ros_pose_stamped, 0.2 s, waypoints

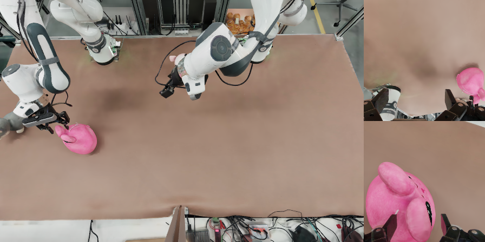R 591 -612 168, 39 4 -92, 35 -93 11, 67. L 455 -53 372, -17 -54 -82, 93 -36 4, 83. Camera 869 28 1056, -34 -1 -94, 0 100 -1
right_pose: {position: {x: 0.5909, y: -0.6119, z: 0.1675}, orientation: {x: 0.962, y: 0.185, z: 0.199, w: 0.020}}
right_gripper: {position: 0.0669}
left_pose: {position: {x: 0.4554, y: -0.0535, z: 0.3716}, orientation: {x: 0.789, y: 0.537, z: -0.235, w: 0.184}}
left_gripper: {position: 0.0827}

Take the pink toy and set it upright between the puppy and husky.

right_pose: {position: {x: 0.5879, y: -0.6119, z: 0.1726}, orientation: {x: 0.963, y: 0.182, z: 0.198, w: 0.021}}
right_gripper: {position: 0.0834}
left_pose: {position: {x: 0.4554, y: -0.0541, z: 0.3719}, orientation: {x: 0.790, y: 0.539, z: -0.228, w: 0.182}}
left_gripper: {position: 0.0834}
